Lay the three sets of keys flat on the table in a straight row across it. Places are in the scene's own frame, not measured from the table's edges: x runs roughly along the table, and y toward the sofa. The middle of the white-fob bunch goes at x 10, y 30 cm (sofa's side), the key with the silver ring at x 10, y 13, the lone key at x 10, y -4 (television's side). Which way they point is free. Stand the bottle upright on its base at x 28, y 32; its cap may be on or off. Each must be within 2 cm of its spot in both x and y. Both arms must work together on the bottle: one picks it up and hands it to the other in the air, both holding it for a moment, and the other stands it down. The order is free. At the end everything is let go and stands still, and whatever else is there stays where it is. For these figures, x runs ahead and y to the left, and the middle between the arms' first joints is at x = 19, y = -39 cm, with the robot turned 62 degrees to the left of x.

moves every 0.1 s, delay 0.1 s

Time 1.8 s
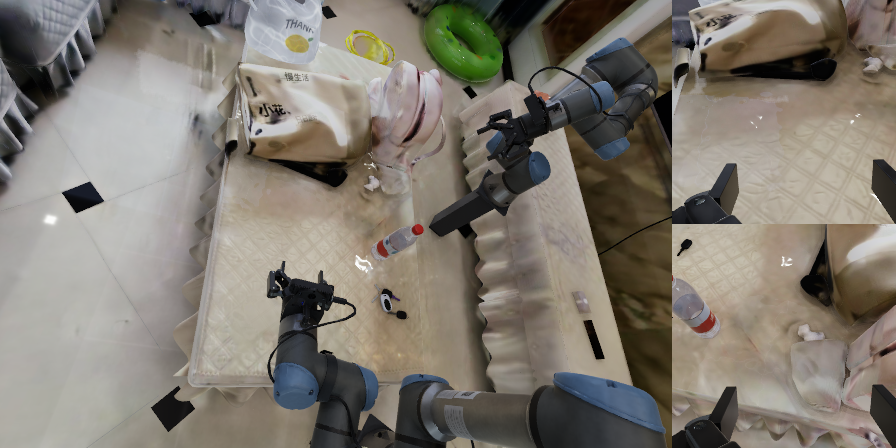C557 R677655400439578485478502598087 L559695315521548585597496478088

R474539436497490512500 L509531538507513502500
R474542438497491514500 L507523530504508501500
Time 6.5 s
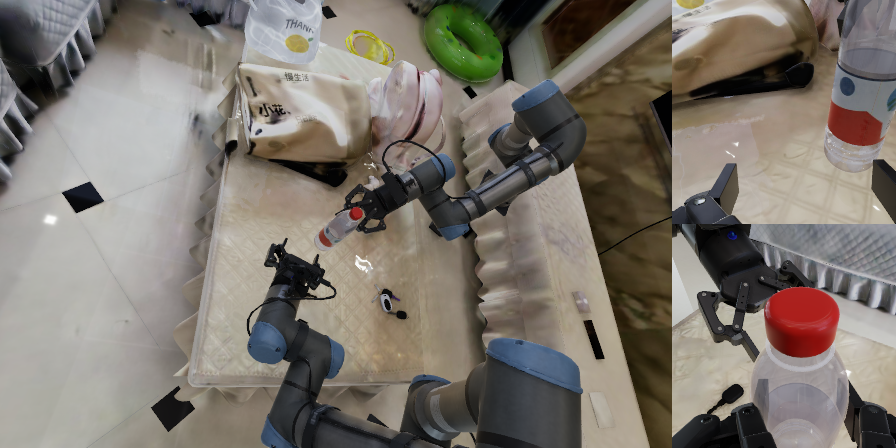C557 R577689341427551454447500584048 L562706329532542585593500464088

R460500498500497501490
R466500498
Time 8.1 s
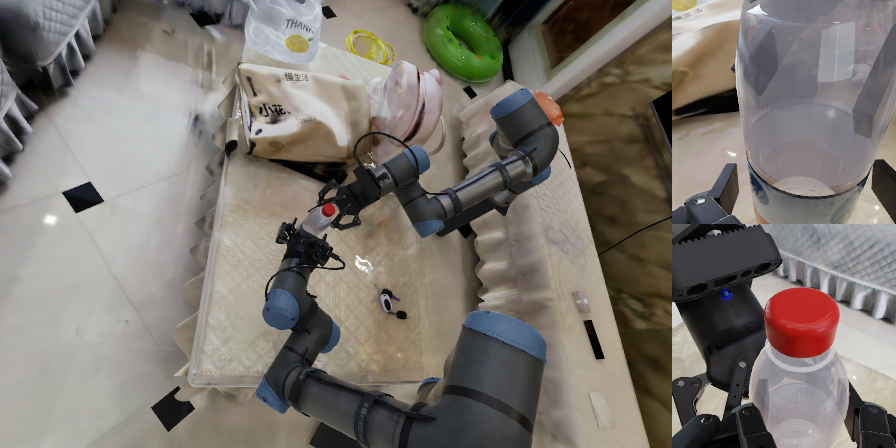C557 R564689340428550452444500583048 L569708346532542585593500464088

hold
hold
L499500500500500500460
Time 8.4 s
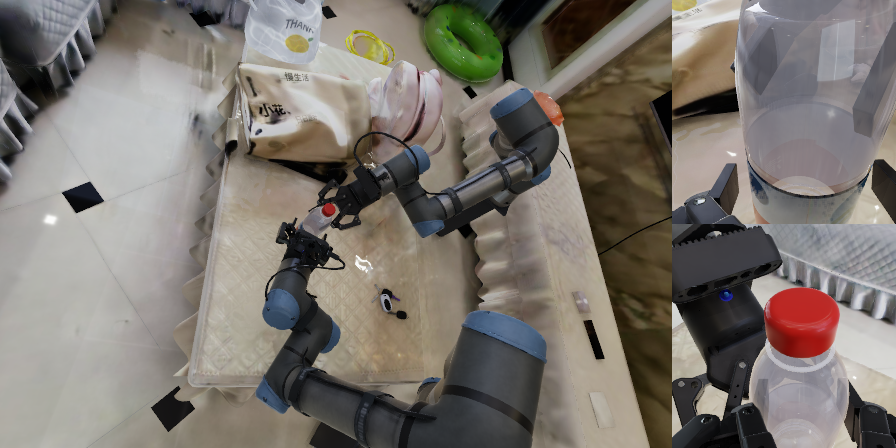C557 R564689340428550452444500583048 L569708346532542585593500464087

L499500500500500500460
L500499500500500500460
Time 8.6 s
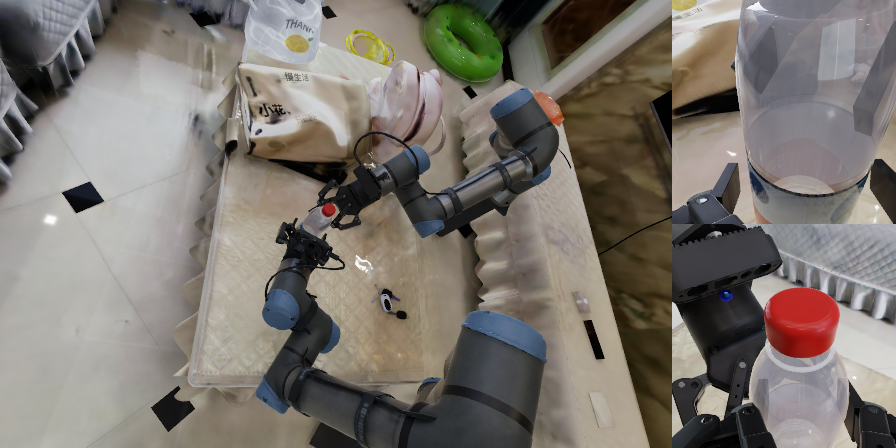C557 R564689340428550452444500583048 L569708346533542585593500464064

L500499500500500500460
L500499500500500500460
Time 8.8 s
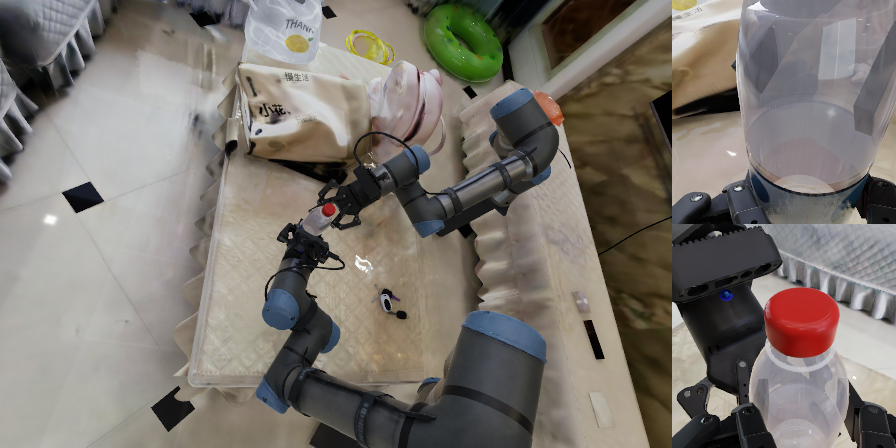C557 R564689340428550452444499583048 L569708346532542585593500464052

L500499500500500500460
L500499500500500500460
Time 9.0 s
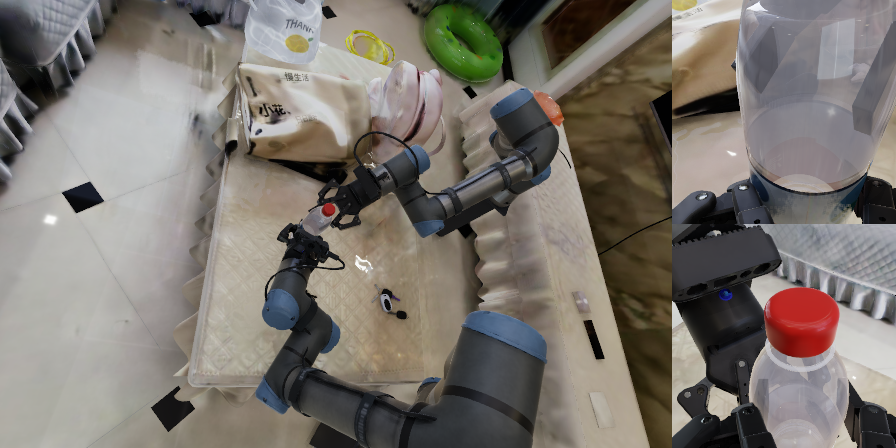C557 R564689340428550452444500583048 L569708345532542585593500464052

L500500500500500500460
hold
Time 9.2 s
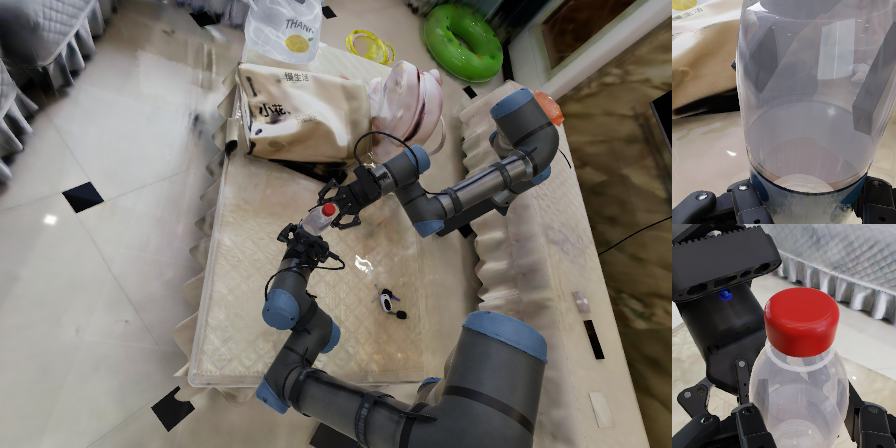C557 R564689340428550452444500583048 L569708345532542584593500464052

hold
R500500500500500500539
R500500500500500500539 L500500500
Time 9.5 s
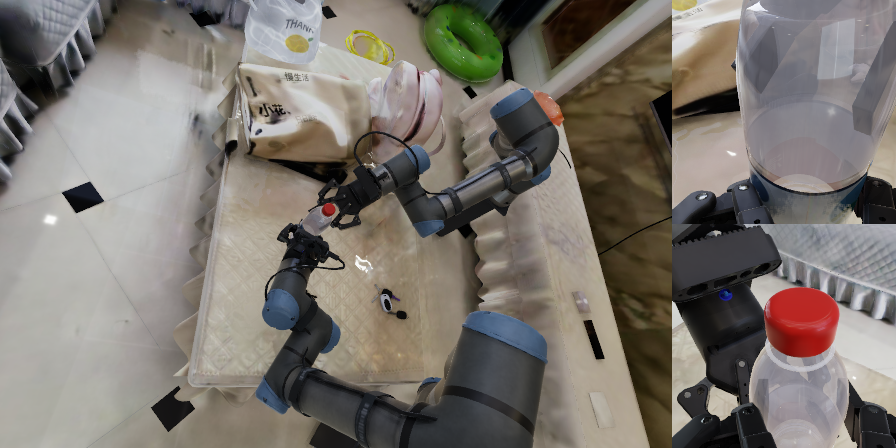C557 R564689340428550452444500583048 L569708345532542585593500464052

R507495505500500500539
R515491510500500499532
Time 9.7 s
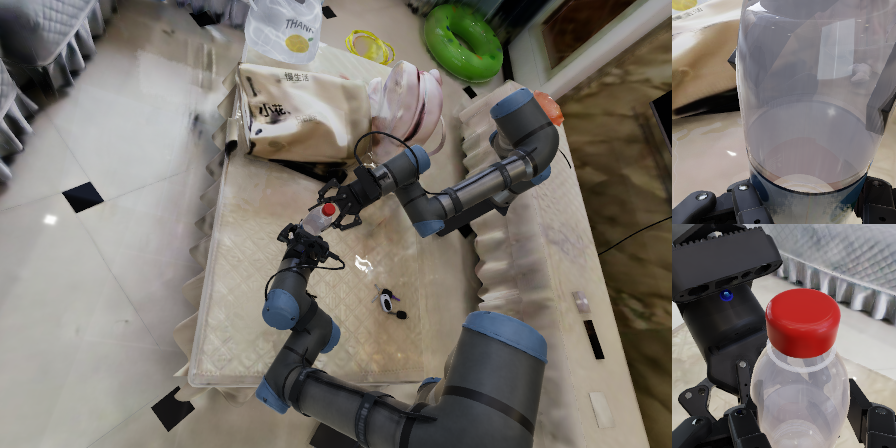C557 R565688341428550452444500583075 L569708345532543585593500464052

R529481519500500499519 L500499500
R537475525500500500506
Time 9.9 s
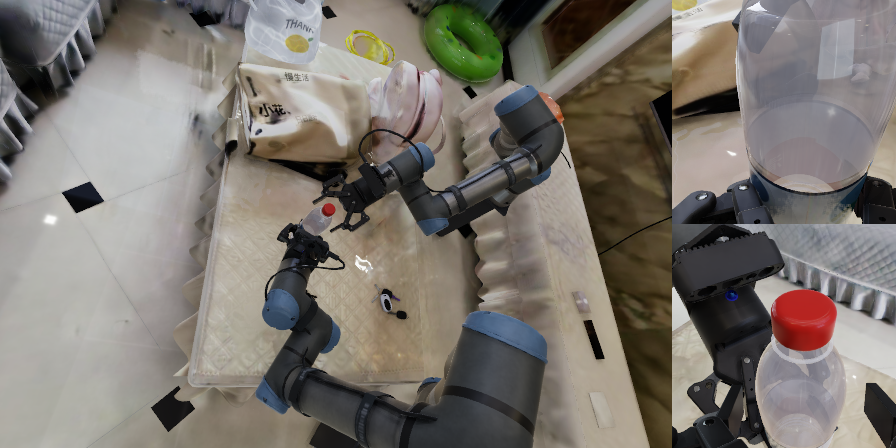C557 R569686342428550452444500583087 L569708345532543585593500464052

R549467530501504499500 L492499505
R555465531502508497500 L485499509
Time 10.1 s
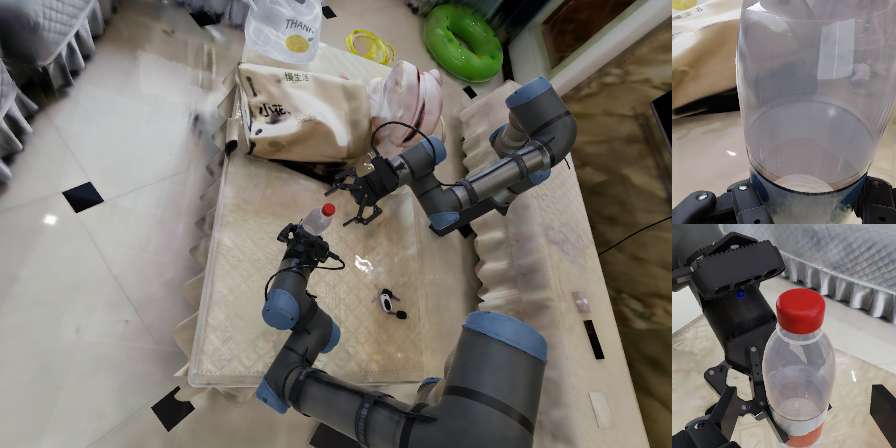C557 R580678349427551454446500584087 L567708346532543585593500464052

R554466526503511495500 L471500517
R549470520503511494500 L464501521
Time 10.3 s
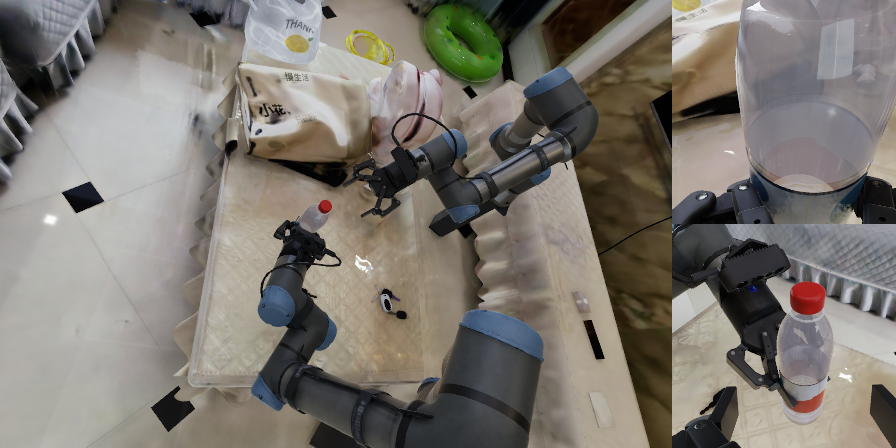C557 R587673353426553458451500587087 L564708348532543585593500464052

R539477513502509495500 L453501527
R534481511502507496500 L448500530
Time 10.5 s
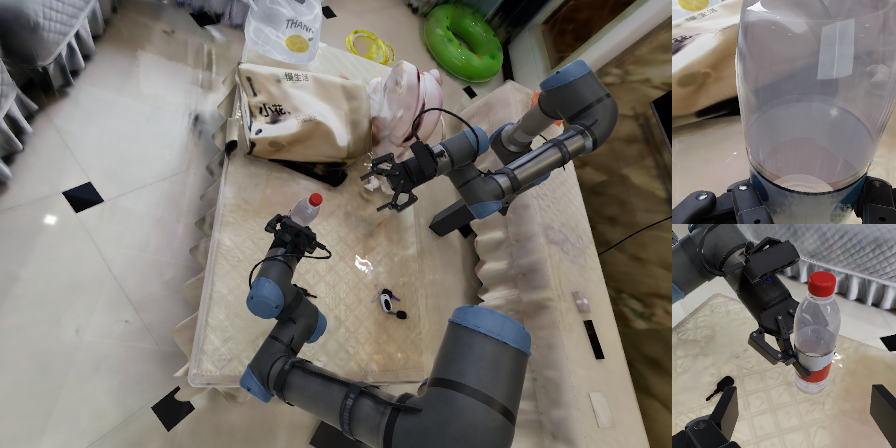C557 R595668355426556464456500590087 L556708353532543584593500464052

R518491506501504499500 L450507528
R508497503 L457513525
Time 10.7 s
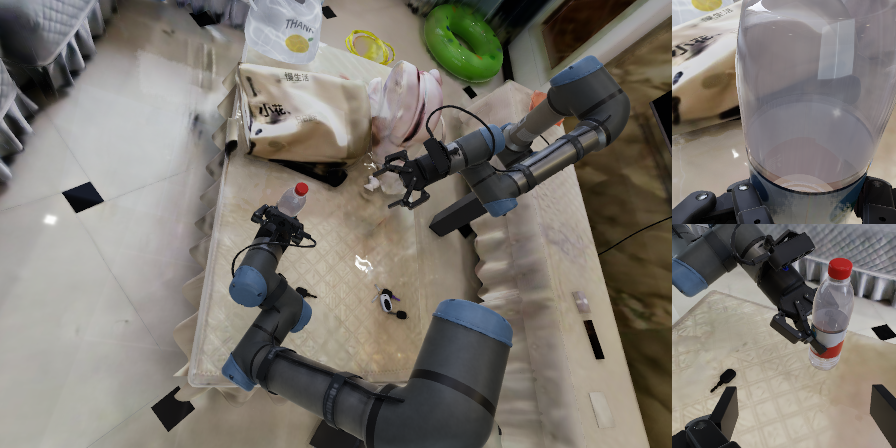C557 R600665357425557466459500591087 L546708359532542585593500464052

R500503501 L472523515
R500505501 L483526510
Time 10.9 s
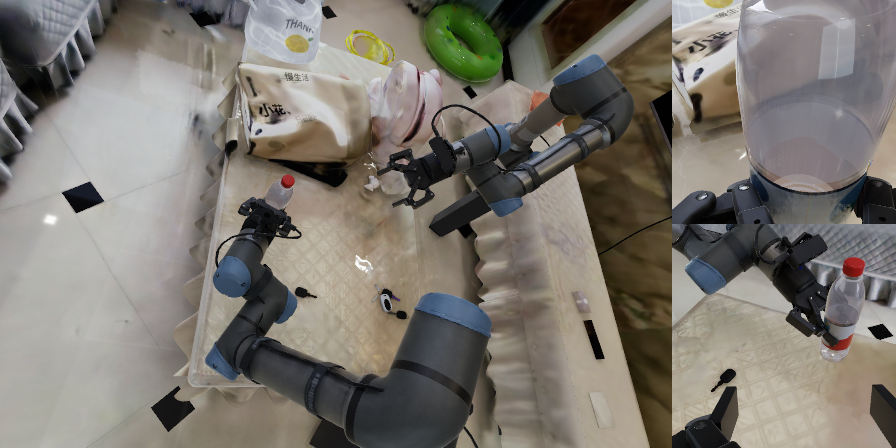C557 R600665357425557466459500591087 L540713362532543584593500464052

R500504501 L494525503
R500503501 L497519502
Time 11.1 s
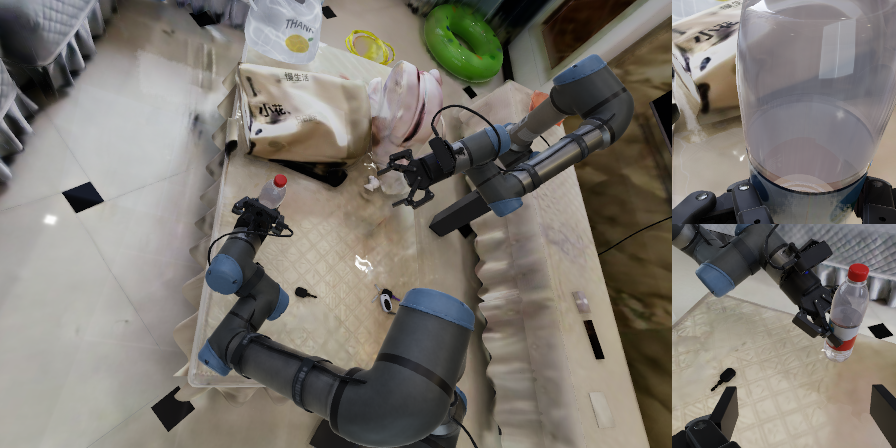C557 R600665357425557466459500591087 L539717363532543584593500464052

R500502501 L500510500
L500504500
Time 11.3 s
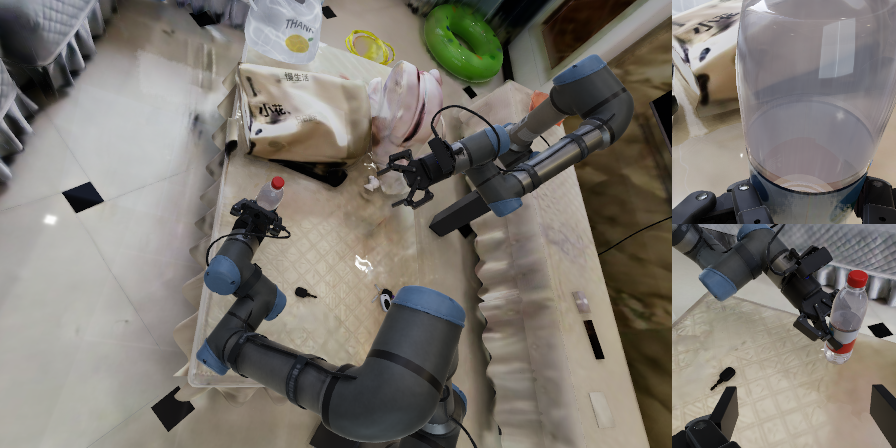C557 R600665357425557467459500591087 L539719363532543584593500464052

hold
hold
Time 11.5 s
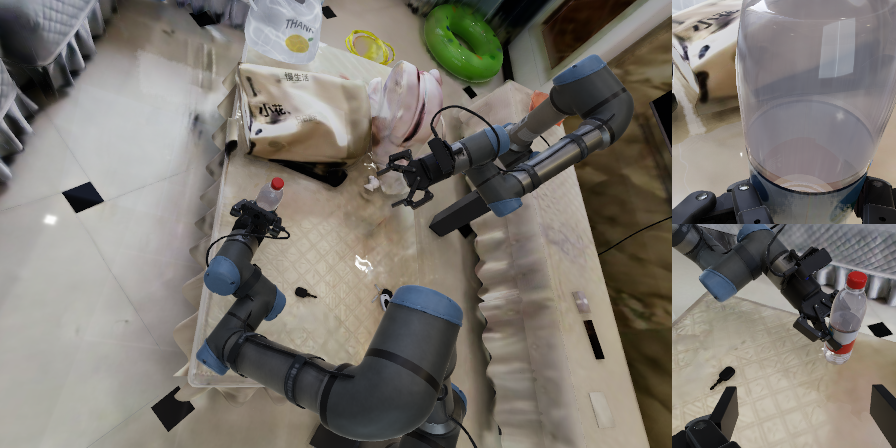C557 R600665357425557467459500591087 L539719363532543584593500464052

hold
L500500500501500500536
L500500500501500500536
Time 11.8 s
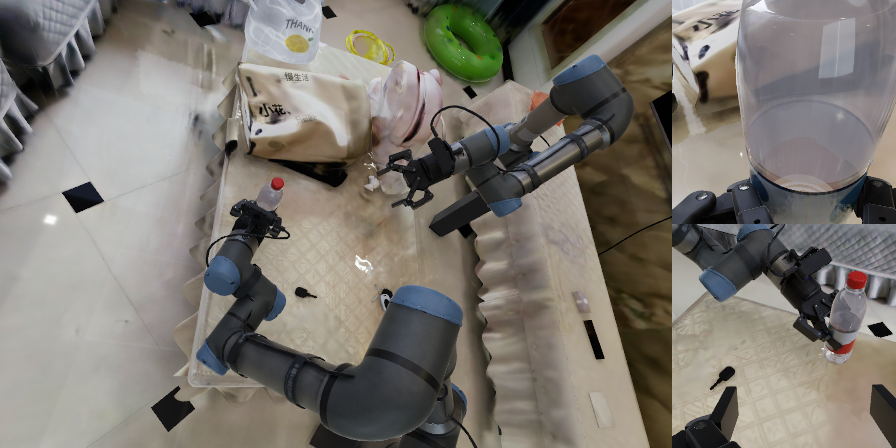C557 R600665357425557467459500591087 L539719363532542585593500464056

L496496492501500500536
L493492483500500500527
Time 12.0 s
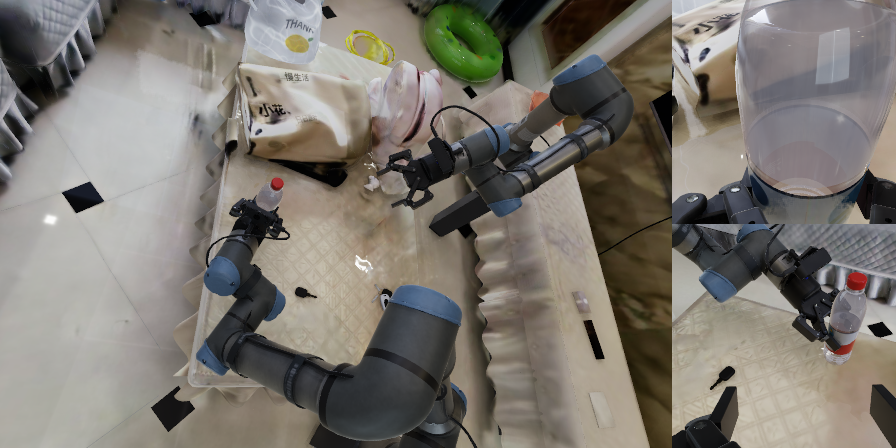C557 R600665357425557467459500591087 L538719362533542585593500464078

L487484467500500500515
L485478459
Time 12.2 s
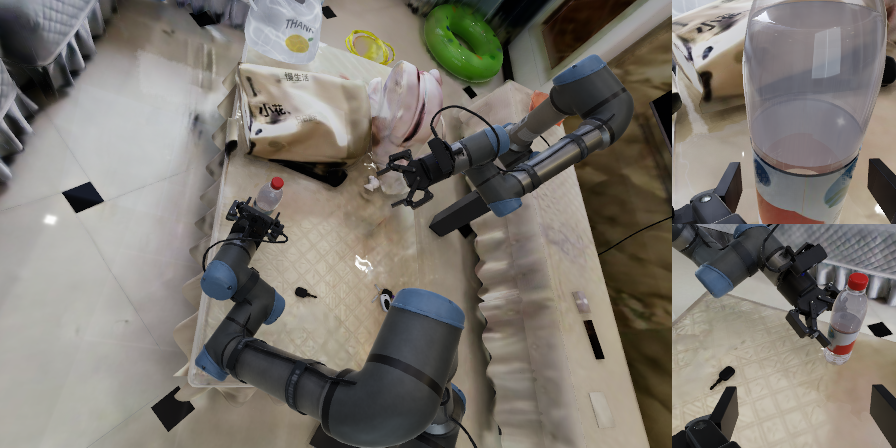C557 R600665357425557467459500591087 L536716356533542585593500464087

L488474445
L495473439
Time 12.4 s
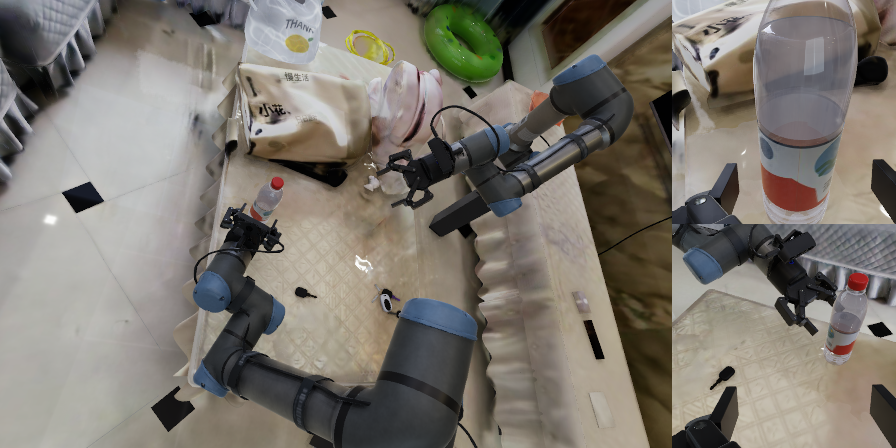C557 R600665357425557467459500591087 L534713349533542585593500464087

L519481441
L539489449
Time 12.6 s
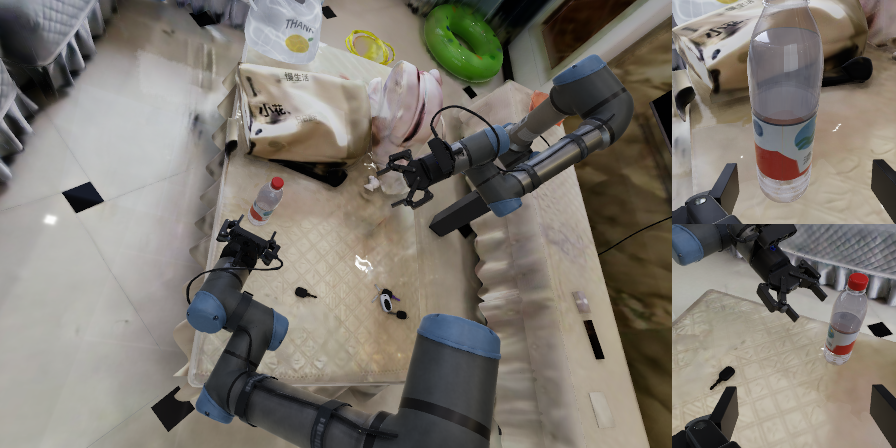C557 R600665357425557467459500591087 L537708335533542585593500464087

L560501464494496500500
L564505472487493500500
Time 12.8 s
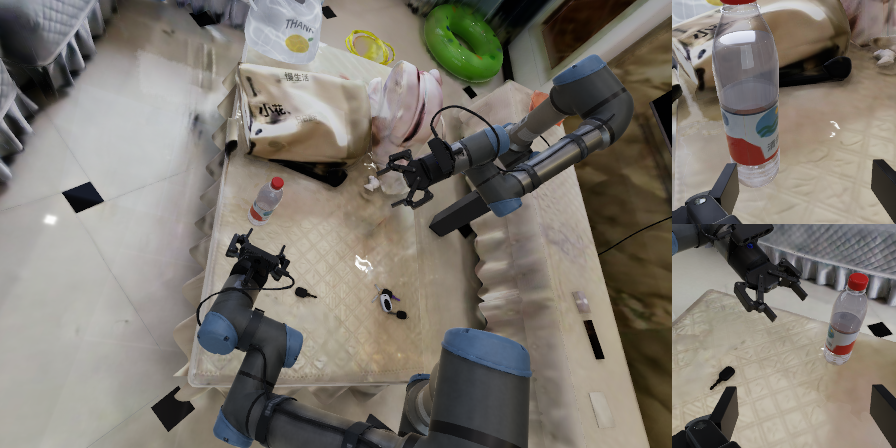C557 R600665357425557467459500591087 L545708329532543585594499465087

L568510479478488500500
L568510479474486500500
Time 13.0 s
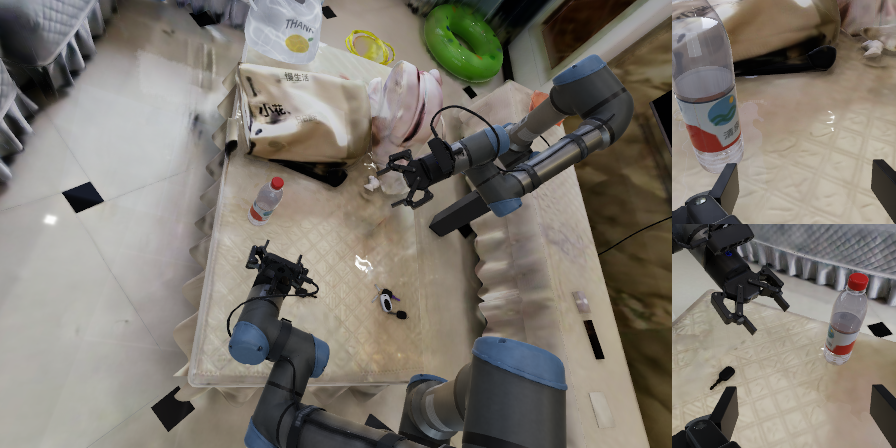C557 R600665357425557467459500591087 L557709325527553581596495471087

L569511480472484501500
L569511479472484500500
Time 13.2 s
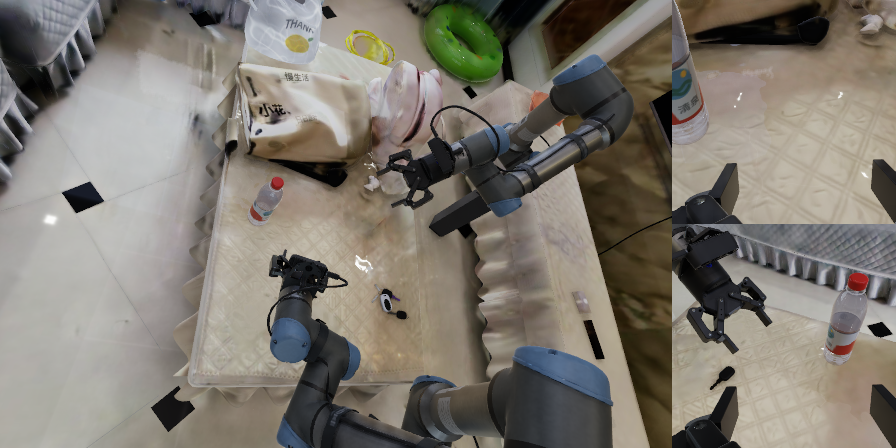C557 R600665357425557467459500591087 L570711322519567572598491483087

L569511479472484500500
L569510478472484500500
